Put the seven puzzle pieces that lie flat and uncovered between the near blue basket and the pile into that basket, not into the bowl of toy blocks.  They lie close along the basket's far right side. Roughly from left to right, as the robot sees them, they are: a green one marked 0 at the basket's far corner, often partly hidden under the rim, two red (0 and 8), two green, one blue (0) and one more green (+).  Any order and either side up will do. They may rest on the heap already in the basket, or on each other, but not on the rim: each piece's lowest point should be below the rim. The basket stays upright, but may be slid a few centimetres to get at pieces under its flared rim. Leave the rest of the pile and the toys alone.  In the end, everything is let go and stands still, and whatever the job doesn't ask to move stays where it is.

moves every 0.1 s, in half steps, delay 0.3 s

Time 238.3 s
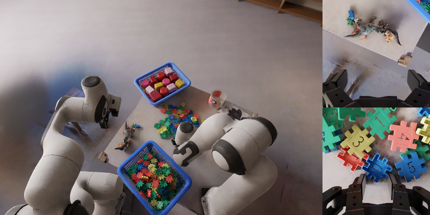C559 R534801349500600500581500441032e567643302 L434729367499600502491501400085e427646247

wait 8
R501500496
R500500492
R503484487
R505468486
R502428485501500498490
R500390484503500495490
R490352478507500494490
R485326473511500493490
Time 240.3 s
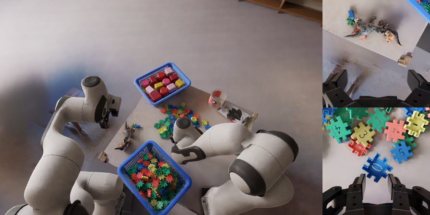C559 R531780347505600500580496441032e578637281 L434729367499600502491501400085e427646247

R426488345494500510490
R425502343492502508490
R425508350493502506490
R425510356495502505490
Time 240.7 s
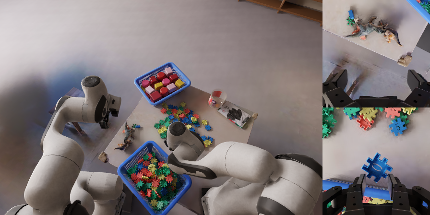C559 R519768330503600503581499442032e588637265 L434729367499600502491501400085e427646247

R434524376
R443538397
R459550434
R471558460
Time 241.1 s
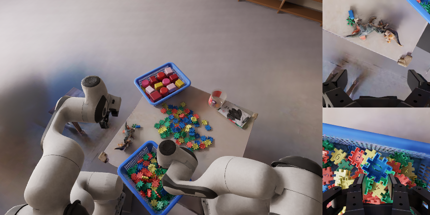C559 R507769308501600500581499442032e589638262 L434729367499600502491501400085e427646247

R485548481
R491534490
R493520496497504503524
R491508498499504502524
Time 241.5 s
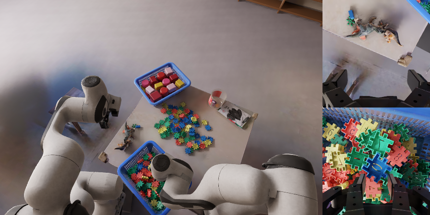C559 R503775300501600501582500442032e586637264 L434729367499600502491501400085e427646247

R492504500499502504524
R494504500499502504517
R496504501499502502505
R500506502
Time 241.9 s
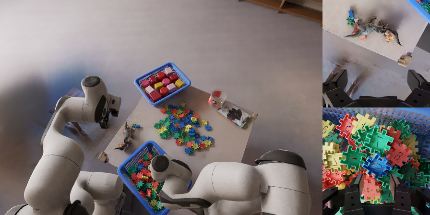C559 R502777299501600500581499442051e583637266 L434729367499600502491501400085e427646247

R503506503
R501504504
hold
hold
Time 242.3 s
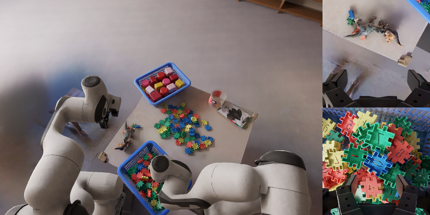C559 R502777299500600500580500440056e582637265 L434729367499600502491501400085e427646247

hold
hold
hold
R498480500
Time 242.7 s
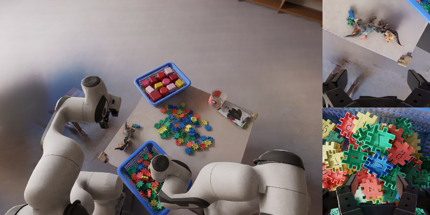C559 R502777299500600500581500441056e582637266 L434729367499600502491501400085e427646247

R496460501
R492420502
R493384504
R495370505
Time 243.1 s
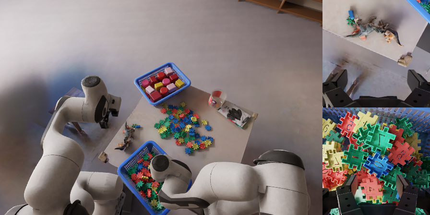C559 R501777299500600499581500441056e583637265 L434729367499600502491501400085e427646247

R497370505
R507408502
R514446499
R517476496
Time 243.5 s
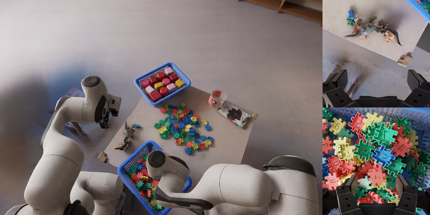C559 R498763300500600499581499441056e589638260 L434729367499600502491501400085e427646247

R517492496
R517496496
R517494496
R514494497
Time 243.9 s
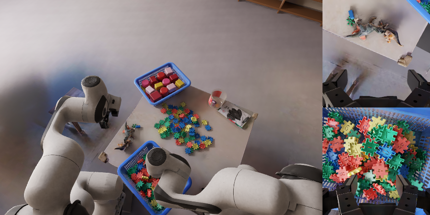C559 R497757300499600501581501441056e594639257 L434729367499600502491501400085e427646247

R509494496
R507494494
R505494495
R503496497
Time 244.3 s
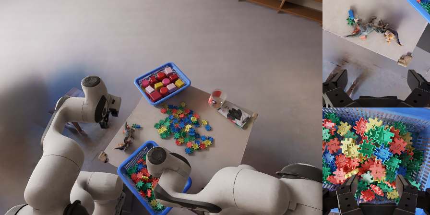C559 R499757301501600499581499441056e595639256 L434729367499600502491501400085e427646247

hold
hold
hold
hold
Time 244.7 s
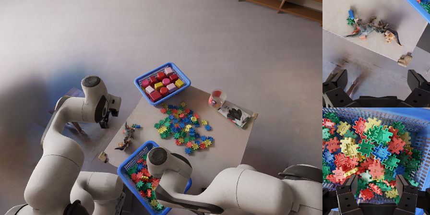C559 R499756300500600500581500442056e596640256 L434729367499600502491501400085e427646247

hold
hold
hold
hold
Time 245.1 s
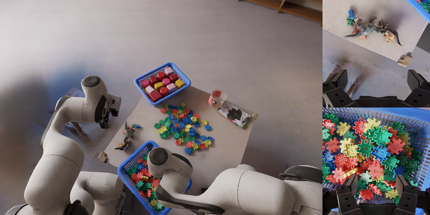C559 R500756300500600500581500441056e597640256 L434729367499600502491501400085e427646247

hold
hold
hold
hold
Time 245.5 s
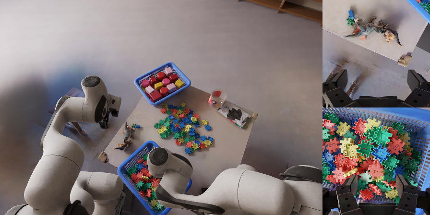C559 R500756300500600500581500441056e597640256 L434729367499600502491501400085e427646247

hold
hold
hold
hold
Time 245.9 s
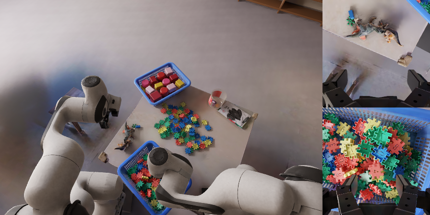C559 R500756300500600500581500441056e597640256 L434729367499600502491501400085e427646247

done
